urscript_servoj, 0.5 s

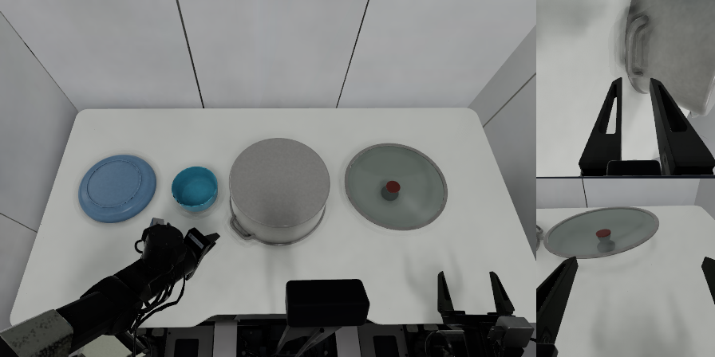R joints 0 1 -2 -1 -1 1, 121 -334 134, 100 -3 3, -3 -100 -1, 97. L joints -37 74 -20 -14 -3 -84, 217 162 75, 58 -49 -64, 45 -46 76, 24. Camera 6 53 764, 47 -2 -88, -1 -100 1
servoj([-0.0052, 0.0180, -0.0310, -0.0231, -0.0116, 0.0116]) # right
rq_move(0) # right
servoj([-0.6399, 1.2831, -0.3563, -0.2500, -0.0466, -1.4693]) # left
rq_move(192) # left

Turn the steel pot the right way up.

servoj([-0.6807, 1.3445, -0.3691, -0.2827, -0.0579, -1.5017]) # left
rq_move(193) # left
